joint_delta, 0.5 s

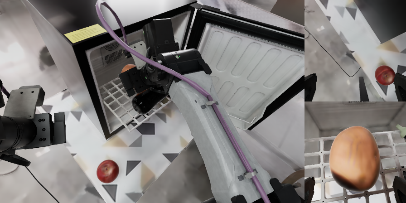R joints 10 93 102 -57 -7 -14, 417 -56 334, 64 24 -73, 42 -91 7, 88. L joints 14 73 91 -79 5 12, 272 202 319, 49 3 -87, 2 -100 -2, 90. Camera 53 -3 697, 58 -18 -80, -18 -98 8

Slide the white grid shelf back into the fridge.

R460388471515458442501
